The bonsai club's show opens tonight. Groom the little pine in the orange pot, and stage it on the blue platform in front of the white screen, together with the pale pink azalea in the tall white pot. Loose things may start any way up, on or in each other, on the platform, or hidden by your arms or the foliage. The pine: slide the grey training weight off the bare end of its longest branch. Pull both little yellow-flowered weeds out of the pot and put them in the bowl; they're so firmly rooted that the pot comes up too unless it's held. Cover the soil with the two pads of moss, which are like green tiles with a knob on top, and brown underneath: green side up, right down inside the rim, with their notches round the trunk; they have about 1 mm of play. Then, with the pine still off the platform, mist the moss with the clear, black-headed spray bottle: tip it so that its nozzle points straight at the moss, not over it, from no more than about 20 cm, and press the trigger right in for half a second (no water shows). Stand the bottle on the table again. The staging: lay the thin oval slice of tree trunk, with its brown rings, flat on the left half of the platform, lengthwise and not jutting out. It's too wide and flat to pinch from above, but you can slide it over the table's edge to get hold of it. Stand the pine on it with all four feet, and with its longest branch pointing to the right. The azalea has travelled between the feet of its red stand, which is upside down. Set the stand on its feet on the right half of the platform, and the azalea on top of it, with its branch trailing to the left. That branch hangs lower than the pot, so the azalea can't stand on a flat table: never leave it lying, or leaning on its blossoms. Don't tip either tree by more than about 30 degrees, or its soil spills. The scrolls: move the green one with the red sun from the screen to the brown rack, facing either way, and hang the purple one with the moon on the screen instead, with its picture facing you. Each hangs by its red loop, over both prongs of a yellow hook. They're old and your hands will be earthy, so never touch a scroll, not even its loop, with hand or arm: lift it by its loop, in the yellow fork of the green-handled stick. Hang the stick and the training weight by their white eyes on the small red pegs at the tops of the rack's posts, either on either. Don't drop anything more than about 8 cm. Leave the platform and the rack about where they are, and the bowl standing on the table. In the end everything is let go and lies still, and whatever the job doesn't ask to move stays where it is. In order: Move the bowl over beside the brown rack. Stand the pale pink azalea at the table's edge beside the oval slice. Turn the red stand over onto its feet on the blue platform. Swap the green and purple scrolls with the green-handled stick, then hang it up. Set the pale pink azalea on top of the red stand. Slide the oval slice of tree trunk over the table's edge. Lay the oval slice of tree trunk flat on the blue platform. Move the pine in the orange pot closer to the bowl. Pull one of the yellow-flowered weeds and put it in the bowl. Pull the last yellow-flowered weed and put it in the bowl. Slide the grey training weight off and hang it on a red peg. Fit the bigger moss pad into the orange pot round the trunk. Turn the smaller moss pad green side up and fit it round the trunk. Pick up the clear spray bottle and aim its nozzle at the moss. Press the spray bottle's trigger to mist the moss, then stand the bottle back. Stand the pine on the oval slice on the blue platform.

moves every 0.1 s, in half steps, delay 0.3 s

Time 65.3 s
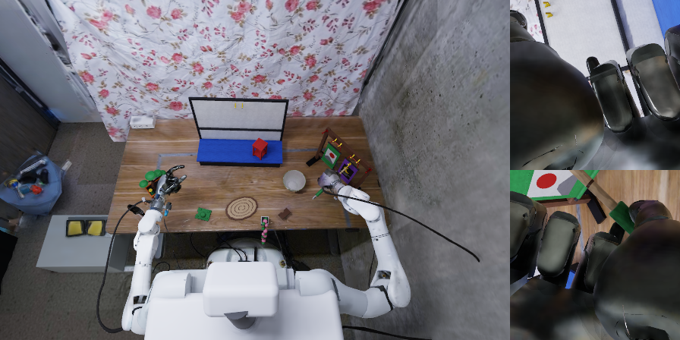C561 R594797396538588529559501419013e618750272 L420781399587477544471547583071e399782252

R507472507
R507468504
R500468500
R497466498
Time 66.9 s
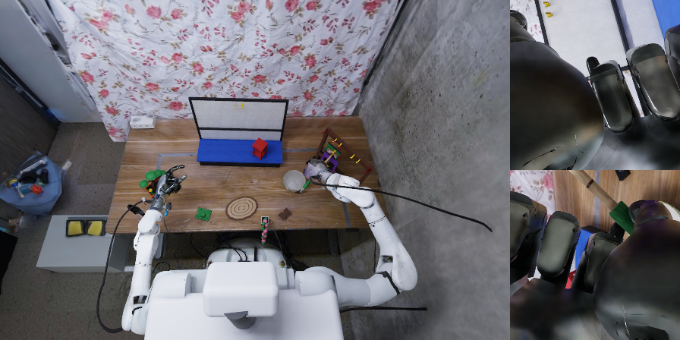C561 R571778400534588534570500428013e621738286 L420781399587477544471547583071e399782252

R409464548500478500490e452552610
R407462552502478501490e444542609
R406460553503478502490
R411462552502480501490
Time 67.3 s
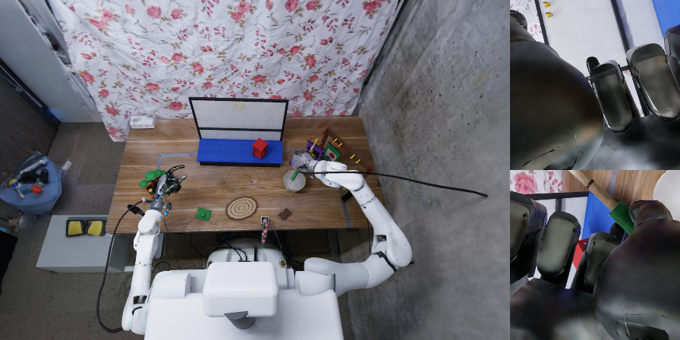C561 R555772409530588538579499439013e617735303 L420781399587477544471547583071e399782252

R409466548500480500490
R408470545500480500490
R406474542500478500490
R405476541500478500490
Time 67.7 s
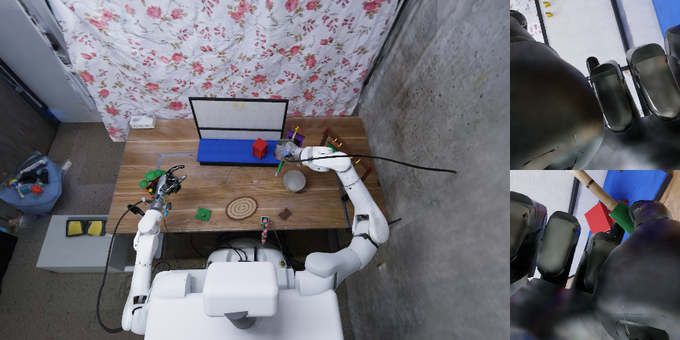C561 R538767417523588542587501451013e607740321 L420781399587477544471547583071e399782252

R404482538501480498490
R403488535501480498490
R403496532500478500490e436456547
R406500532500478500490e439448542
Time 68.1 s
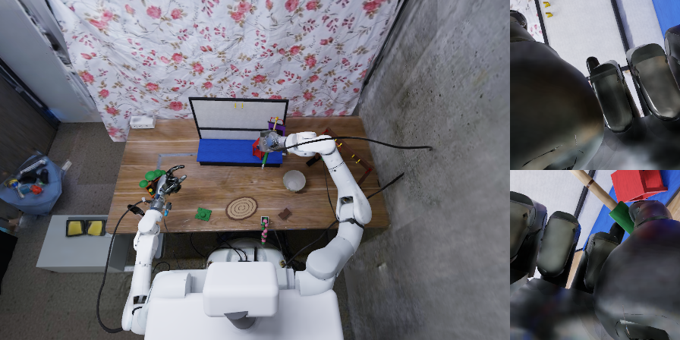C561 R519762425516588545594501465013e593736336 L420781399587477544471547583071e399782252

R421508530501482498490
R429512525499484497490
R444516521498486499490
R452514519500488500490e461460515
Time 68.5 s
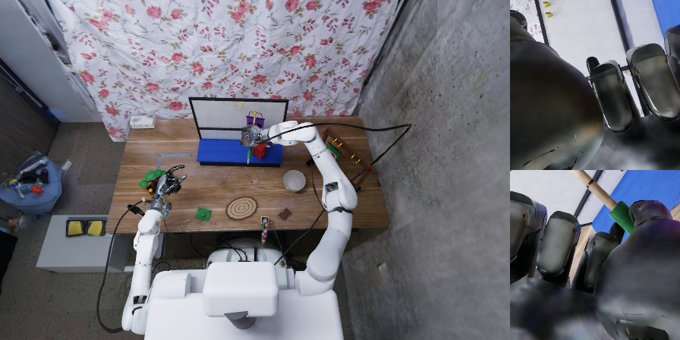C561 R496761433507587548598501482013e578728347 L420781399587477544471547583071e399782252

R467516517501492498490e475464510
R477514516501496496490
R491508511
R498500506
